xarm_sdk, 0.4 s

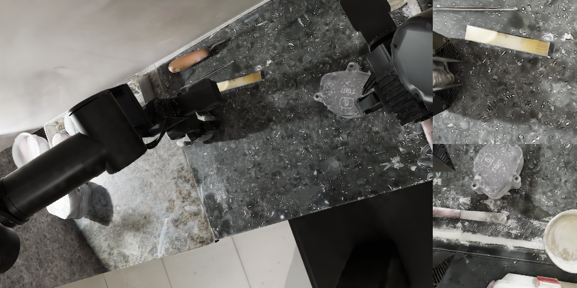R 290 -296 141, 0 0 -100, 14 -99 0, 103. L 394 115 26, 0 -4 -100, -100 -6 0, 33. Camera 246 -295 851, 9 45 -89, -31 -83 -46
right.set_servo_cartesian([290.2, -295.9, 141.2, 179.8, 0.1, 7.8])
right.set_gripper_position(850)
left.set_servo_cartesian([393.5, 114.6, 26.1, 179.9, -2.5, -86.4])
left.set_gripper_position(270)

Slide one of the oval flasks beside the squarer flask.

right.set_servo_cartesian([290.2, -295.7, 141.3, 179.8, 0.1, 7.8])
left.set_servo_cartesian([402.5, 140.9, 25.7, 180.3, -2.1, -80.7])
left.set_gripper_position(268)
